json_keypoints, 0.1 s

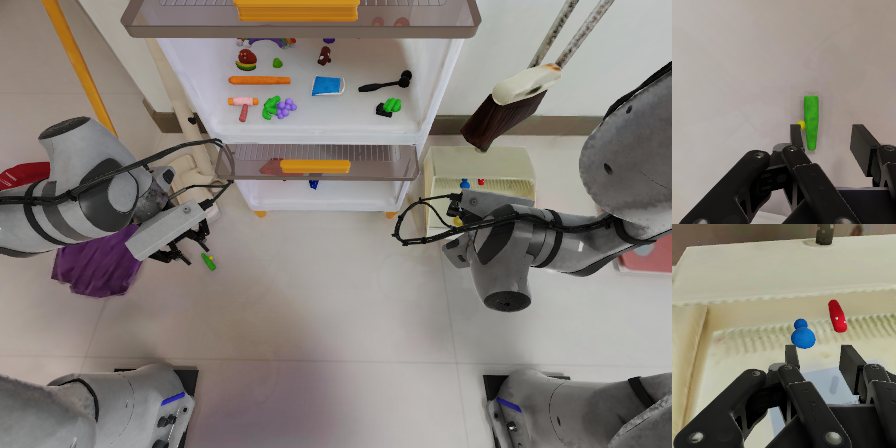R 468 -331 46, 87 -17 -46, -18 -98 1, 40. L 300 335 59, -20 -17 -96, -68 73 1, 44. Camera 66 3 711, 43 1 -90, 2 -100 -1
{"right": {"points": [363.0, -311.0, 101.0, 473.1, -301.9, 45.4, 462.1, -360.7, 46.1]}, "left": {"points": [324.4, 355.8, 174.2, 278.7, 358.3, 58.8, 322.0, 311.5, 58.3]}}

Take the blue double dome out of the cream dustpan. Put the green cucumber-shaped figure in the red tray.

{"right": {"points": [374.8, -310.1, 98.4, 485.3, -300.8, 43.6, 474.1, -359.6, 43.8]}, "left": {"points": [326.3, 352.5, 171.3, 282.7, 355.2, 55.0, 327.5, 309.2, 54.9]}}
